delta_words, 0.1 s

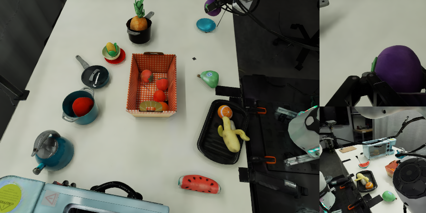R 244 614 823, -44 79 43, 76 7 64, 59. Camera 748, 1 89 46, 100 -2 0

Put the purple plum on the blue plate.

R right 2 down 48 away 36 tipaway 3 cw 5 tipright 1 close 40
